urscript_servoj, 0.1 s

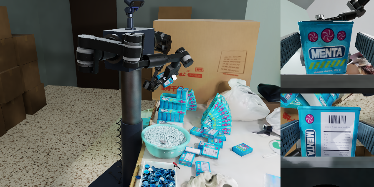R joints -7 98 -64 123 68 84, 224 185 397, -46 51 -73, -44 -84 -32, 79. L joints 100 26 -99 -27 -98 56, 186 193 423, 55 -65 53, -52 -76 -39, 84. Torso joints 367. Base. Camera 892 -1251 884, -49 80 -34, 85 52 0
servoj([-0.1279, 1.7115, -1.1092, 2.1469, 1.1884, 1.4579]) # right
rq_move(15) # right
servoj([1.7484, 0.4473, -1.7214, -0.4657, -1.7183, 0.9805]) # left
rq_move(3) # left
set_torso([0.367])
set_base([0.000, 0.000, 0.0000])

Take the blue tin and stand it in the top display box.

servoj([-0.1279, 1.7115, -1.1092, 2.1466, 1.1875, 1.4608]) # right
rq_move(137) # right
servoj([1.7590, 0.5078, -1.6942, -0.4825, -1.7402, 1.0017]) # left
rq_move(1) # left
set_base([0.000, 0.000, 0.0001])
